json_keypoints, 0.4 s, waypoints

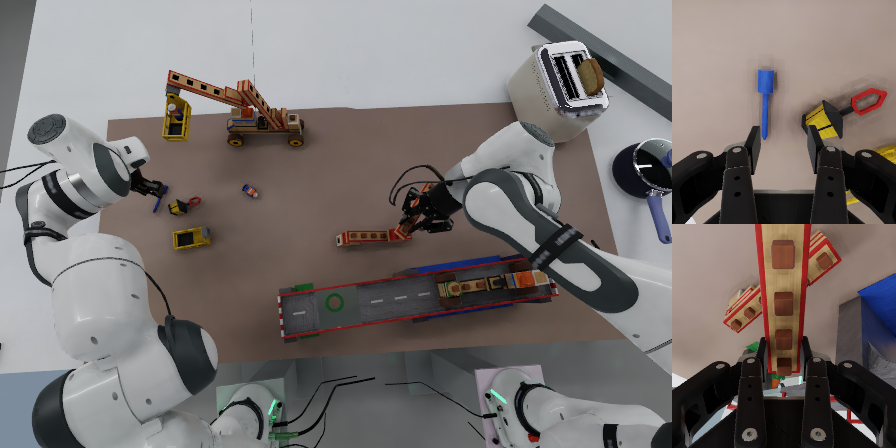R 492 -59 170, -24 47 -85, -64 -73 -22, 31. L 638 642 90, -1 2 -100, -25 -97 -2, 43. Camera 324 140 934, 23 -2 -97, -5 -100 1
{"right": {"points": [521.3, -115.3, 272.2, 508.7, -40.5, 175.8, 475.9, -77.9, 164.5]}, "left": {"points": [638.9, 639.4, 209.7, 629.8, 611.5, 89.1, 645.8, 672.8, 90.4]}}

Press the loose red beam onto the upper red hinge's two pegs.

{"right": {"points": [508.2, -125.2, 262.9, 499.2, -59.9, 162.0, 482.3, -70.8, 158.6]}, "left": {"points": [673.8, 658.4, 165.1, 663.9, 626.1, 45.6, 684.1, 687.0, 44.7]}}
